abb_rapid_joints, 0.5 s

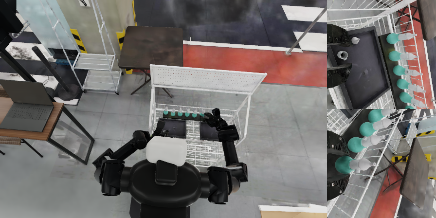R joints -17 -34 10 -85 -16 34 34, 593 -284 76, 68 45 -59, 56 -83 1, 37. L joints -17 30 -43 -121 73 50 58, 430 22 95, 65 -22 -73, -32 -95 0, 34. Camera -101 12 1335, 50 2 -87, 7 -100 2
T_ROB_R: MoveAbsJ [-16.7,-34.4,10.4,-84.7,-15.8,33.9,34.5], vmax, fine, tool0;
T_ROB_R: g_MoveTo 37.1;
T_ROB_L: MoveAbsJ [-17.0,29.6,-42.7,-121.0,72.8,50.2,58.1], vmax, fine, tool0;
T_ROB_L: g_MoveTo 33.7;

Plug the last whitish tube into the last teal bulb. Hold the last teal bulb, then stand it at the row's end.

T_ROB_R: MoveAbsJ [-17.1,-33.7,11.1,-82.2,-15.2,31.8,34.6], vmax, fine, tool0;
T_ROB_R: g_MoveTo 0.0;
T_ROB_L: g_MoveTo 34.6;
